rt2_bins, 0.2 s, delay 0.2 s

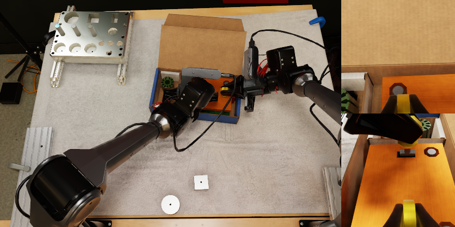R 392 -77 74, 10 86 -49, 99 -11 1, 9. L 406 19 96, 77 -10 -63, -13 -99 -1, 9. Camera 11 33 853, 37 6 -93, 0 -100 -7

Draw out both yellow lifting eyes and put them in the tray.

0 128 128 128 128 128 128 255 127 130 132 136 132 123 255
